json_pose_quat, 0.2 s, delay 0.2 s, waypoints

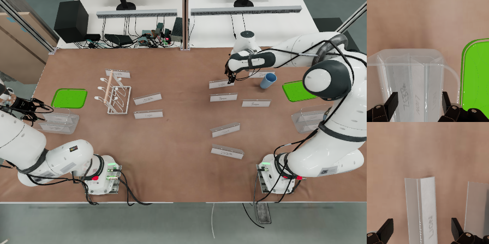R 615 -298 62, -1 0 -100, -99 -11 1, 88. L 326 938 86, -1 -20 -98, 99 -11 1, 70. Camera -53 22 936, 35 1 -94, -1 -100 -1
{"right": {"position": [0.615, -0.298, 0.062], "rotation": [0.004, 0.746, -0.665, -0.004], "gripper": 0.088}, "left": {"position": [0.326, 0.938, 0.086], "rotation": [0.070, 0.741, 0.664, -0.071], "gripper": 0.070}}

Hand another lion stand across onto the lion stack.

{"right": {"position": [0.623, -0.316, 0.012], "rotation": [0.004, 0.754, -0.657, -0.004], "gripper": 0.089}, "left": {"position": [0.325, 0.937, 0.148], "rotation": [0.065, 0.743, 0.662, -0.073]}}
